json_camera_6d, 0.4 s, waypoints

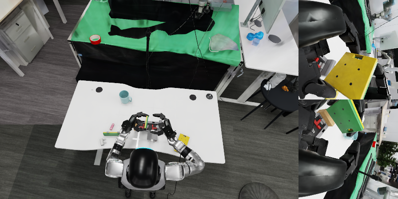R 22 145 1079, -99 -12 12, 15 -95 27, 89, tips -15 31 131, -16 135 130, -48 45 63. L -18 149 1125, 99 16 -3, -17 95 -27, 75, tips 2 -43 133, -1 -130 132, -40 -46 63. Camera 1255, 2 -51 -86
{"right": {"position": [0.022, 0.145, 1.079], "rotation": [-0.078, -0.288, -0.954, 0.148, -0.950, 0.275], "gripper": 0.089, "thumb": [-0.015, 0.031, 0.131], "index": [-0.016, 0.135, 0.130], "middle": [-0.048, 0.045, 0.063]}, "left": {"position": [-0.018, 0.149, 1.125], "rotation": [0.017, -0.268, -0.963, -0.166, 0.949, -0.267], "gripper": 0.075, "thumb": [0.002, -0.043, 0.133], "index": [-0.001, -0.130, 0.132], "middle": [-0.040, -0.046, 0.063]}}

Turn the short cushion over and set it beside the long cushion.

{"right": {"position": [-0.019, 0.139, 1.092], "rotation": [-0.067, -0.289, -0.955, 0.157, -0.948, 0.276], "gripper": 0.095, "thumb": [-0.015, 0.031, 0.131], "index": [-0.016, 0.134, 0.130], "middle": [-0.048, 0.045, 0.063]}, "left": {"position": [-0.018, 0.149, 1.125], "rotation": [0.017, -0.268, -0.963, -0.166, 0.949, -0.267], "gripper": 0.032, "thumb": [0.002, -0.043, 0.133], "index": [-0.001, -0.130, 0.132], "middle": [-0.040, -0.046, 0.063]}}
